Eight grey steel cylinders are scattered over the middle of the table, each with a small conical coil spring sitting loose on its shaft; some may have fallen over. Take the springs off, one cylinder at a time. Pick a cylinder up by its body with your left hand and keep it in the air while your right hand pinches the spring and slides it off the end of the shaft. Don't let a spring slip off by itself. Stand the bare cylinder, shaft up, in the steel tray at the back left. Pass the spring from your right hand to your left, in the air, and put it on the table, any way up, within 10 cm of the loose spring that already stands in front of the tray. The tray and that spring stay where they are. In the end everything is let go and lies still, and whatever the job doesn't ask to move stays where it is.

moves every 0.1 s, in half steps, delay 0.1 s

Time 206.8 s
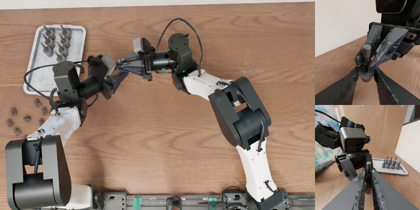C571 R463679348400500490490499600016 L467689349572531562565500424026

R502486500500500500492
R502466500500500500495
R502446500500500500495
R504422499504500503505
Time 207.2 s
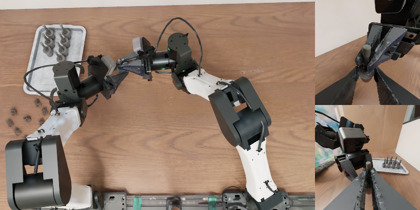C571 R463679348400501490490502600015 L467689349572531562565500424026

R504400497507500505500
R506386497511500506500
R506380497513500508500
R506392497517500508500 L501504496
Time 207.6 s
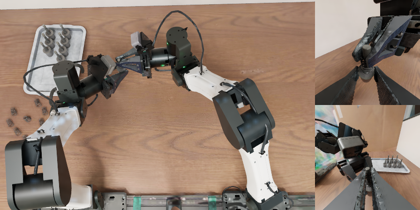C571 R463673348401503490490506599015 L467688350572531562565501424026

R506408497515500508500 L501506496
R507426495513500508500 L501508496
R507440495511500506500 L501508496
R507446495509500505500 L500508498
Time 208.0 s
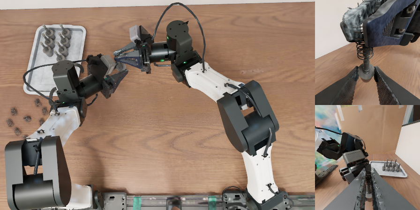C571 R463668348401502490490504599015 L467688349572530562565501424026

R507446495511500506500 L500508498
R507444495511500506500 L500508498
R507444495511500506500 L500508498
R507450495511500506500 L500508498
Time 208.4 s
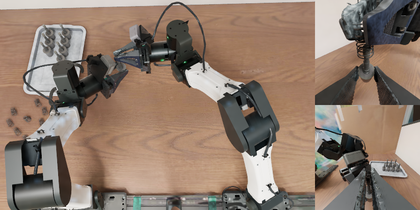C571 R463667348401502490490504599015 L467688349572530562565501424026

R506468497507500505500 L500508498
R504490499 L500508498
R500506500 L500506498
R500508500 L498506498
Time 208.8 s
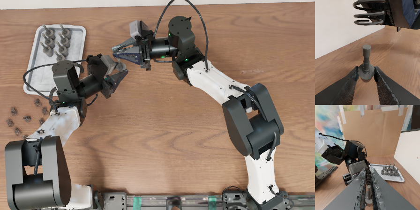C571 R463660347400500490490499600015 L467688349572530562565501424026

R500508500 L498506498
R500508500 L500506498
R500510500 L500506498
R500510500 L500506498
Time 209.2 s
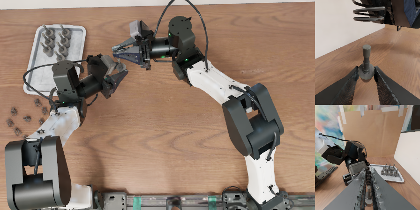C571 R463660347400499490490499599015 L467688349572531562565501424026

R500510500 L500504500
R500510500
R500510500
R500510500
R506512501494500499500 L484502498500496500490
R514514502488502498500 L469504494500492500490
R516526502470504498500 L430506497500480500490
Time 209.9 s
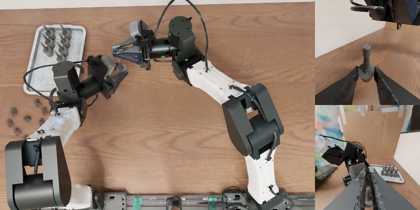C571 R463660347401499490490499600015 L467689349572531562565500424026

R518532502452506500500 L393502502502468500490
R512534502435508501500 L363498516506458501490
R503540504421510500500 L351496529508452501490
R497546510411514500500 L345502542504446501490
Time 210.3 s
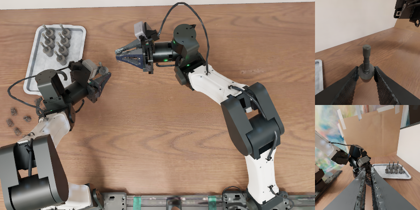C571 R465663346400495492491521597015 L446691350557530576579502439026

R490548513407516500500 L342520548498442498490
R484554512405516499500 L339522557496438497490
R477556509407514502500 L333510569500436498490
R475558507407514502500 L328506576504434501490
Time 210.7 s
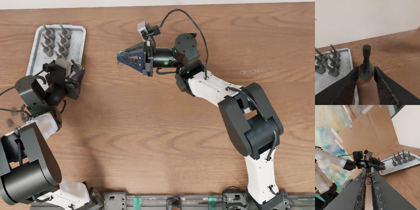C571 R465666347400492499495554584015 L426696356537532587592500461026

R477560509407516502500 L326510576504432499490
R479560509409516502500 L333526573502432498490
R479558509411516502500 L337534571502432498490
R479556509413516503500 L370548563502442498490
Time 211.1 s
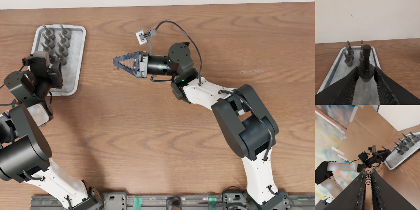C571 R462672346401493507498584554015 L402702367509532594599501490026

R479556509417516501500 L400558557504450499490
R481554508427514500500 L431556545504462499490
R485554508436514499500 L453552538504472499490
R489548507452512498500 L469526532506480501490
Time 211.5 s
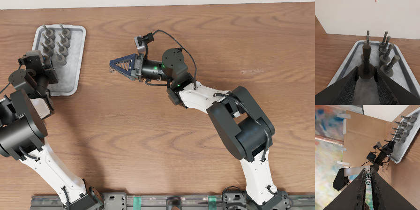C571 R458676346401495515497598518015 L388717374488533593599500513026

R491546507464510497500 L480508530506486503490
R495540505476506497500 L483490524508490503490
R496538503482506496500 L481480522510492503490
R498536502489504494500 L483480518508494503490
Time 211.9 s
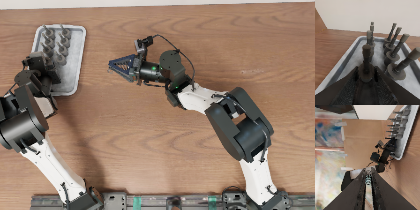C571 R458677347402496518497600506015 L388720376486534593599500515026

R498534502491504495500 L484482516508494501490
R496534501493504495500 L486482516508494501490
R496530499495502495500 L484482516508494501490
R498520500 L488486513504494501490
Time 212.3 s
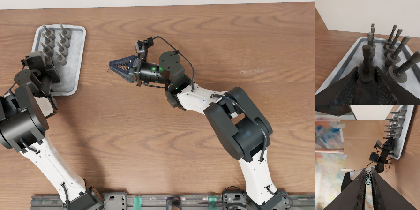C571 R457680347402498519498600502015 L387719377485532594599500516026

R500508500 L493492507
L497496504
hold
hold
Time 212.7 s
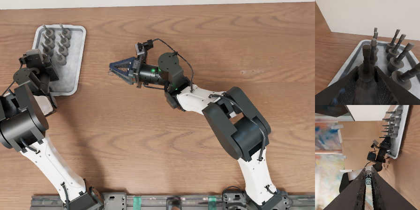C571 R457681347402499520499600501015 L386718378483531594598500518026

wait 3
L500506500
L500512500
L500514500
L500516500
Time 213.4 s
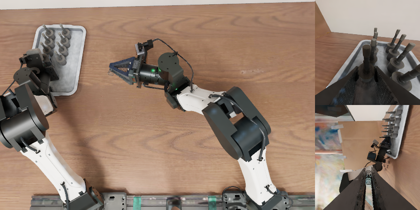C571 R457681347402499520499600501015 L386719378483531594598500518026

L500508500
hold
L500498500504500503514
L500498500504500503513
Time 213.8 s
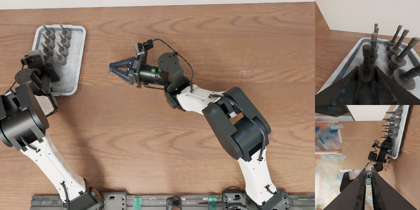C571 R457681347402499520499600501015 L386720378483531594598500518029

L500502500502500502509
L503512496
L503496494
L503478492
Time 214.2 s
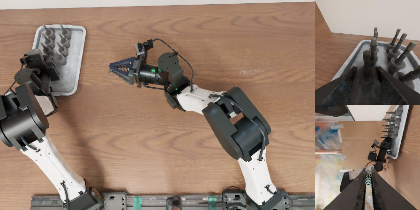C571 R457681347402499520499600501015 L385719378483529594598500518038

L505436474
L507390461
L527352435501506504500
L546346415499512506500
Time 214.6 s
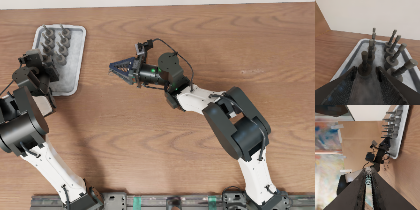C571 R457681347402499520499600501015 L387713375483534593598499518038

L575378393491522505500
L588404385485530506500
L598422386483534506500
L601428390487536508500
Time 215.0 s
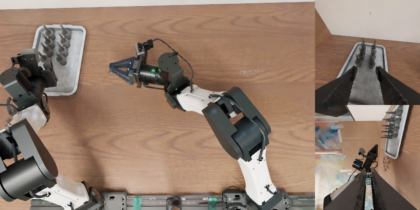C571 R457681347402499520499600501015 L399694359492543590600499510038

R490500503 L606434399487538508500
R477498505 L615444406487540508500
R448496511 L627456426487540506495
R421486518 L641464442487542506495
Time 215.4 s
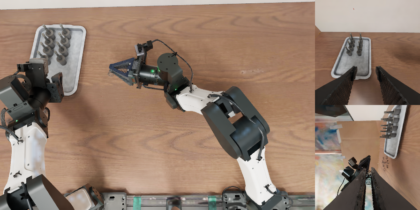C571 R456684347402500519500600500015 L415684342505554584600500494037

R416474521505504505500 L625482470489534505495
R426472522505506505500 L601484497493524505500
R448474523505506505500 L561488510497512506500
R467476524503506504500 L535490511
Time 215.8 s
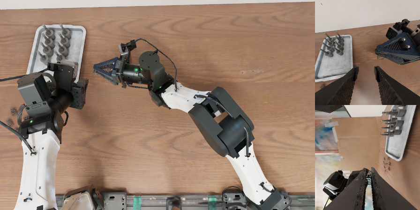C571 R443684348401501517501600500015 L437682338521561577596500474032

R481478520503506504500 L509496505
R488480515503506504500
R490480511504506503500 L496494501
R491478509504504503500 L498492502
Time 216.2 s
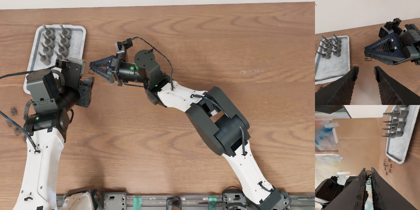C571 R441684349402500518500600500015 L440683339521562576596501473032

R491478509504504503500 L500492502
R491476507503504504500 L500492500
R493480505 L500496500
R496490503 L500496500
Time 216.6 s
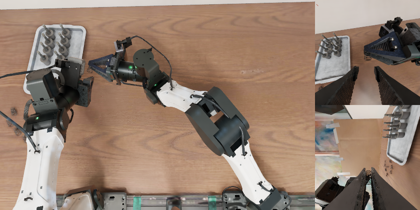C571 R440682350402499519500600501015 L440682339520562576597501474032

R499492504 L500496500
R500496502 L500496500
hold
hold
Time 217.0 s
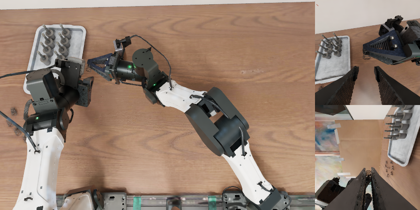C571 R440681350402499520499600501015 L440682339520561576597501474032

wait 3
L503498506
L504498513
L508500529500502500500
L511506542
L507512537
L504514527
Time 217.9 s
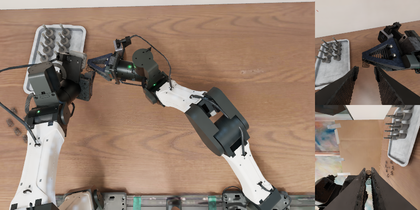C571 R440681350402499520499600501015 L441680344521560577596501472032

L500512516
L501510510
R499500496 L501510506
R499500496 L501510506
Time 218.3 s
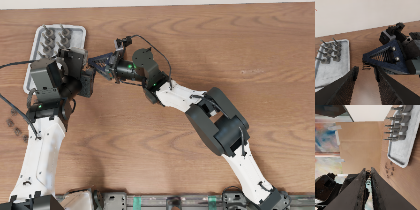C571 R440681351403499522499600501015 L441681346521561577596501473032

R499500496 L501510506498500500495
R499500496 L503510506498500500495
R499500496 L503508504498500500490
R499498494 L502504502498500500490
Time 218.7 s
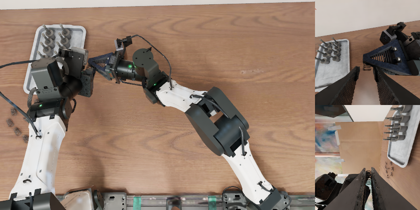C571 R441682352402499522499600501015 L441682346521561576596501473023

R497496494 L500502502500500500490
R497496494 L498500502500500500490
R497496494 L498500500500500500491
R497496494 L498500500500500500491
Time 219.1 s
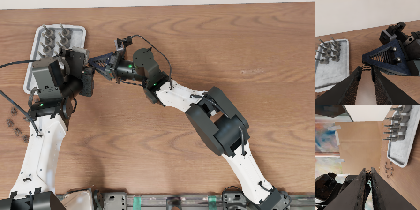C571 R441682352402499522499600501015 L442682346521561576596501473017

R497496494502496500517 L498500500500500500495
R499496494502496500517 L498500500500500500495
R498496498500498500510 L500500500500500500495
R501498504 L500500498500500500505
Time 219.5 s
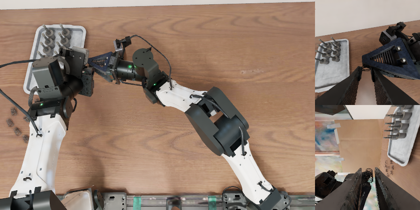C571 R440682350402499519499600501031 L442682347521561576596501473017

R501498504 L494500483500498500500
R501500504 L490502470498496500500
R516500502502504500500 L469512433496488499500
R530500500 L445524400492478499500
